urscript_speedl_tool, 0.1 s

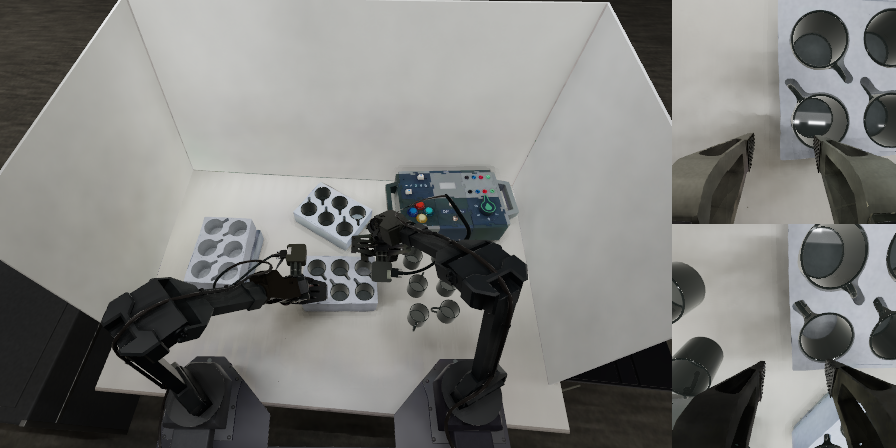R 94 925 457, -2 100 2, -100 -3 4, 44. L -112 937 364, 1 94 33, 100 0 -3, 46. Camera 1030, -2 85 53, 100 2 0

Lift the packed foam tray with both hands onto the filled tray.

speedl(in_tool([0.006, 0.007, 0.001, 0.00, 0.00, 0.00]), a=5) # right
rq_move(90) # right
speedl(in_tool([0.000, 0.000, 0.000, 0.00, 0.00, 0.00]), a=5) # left
rq_move(81) # left
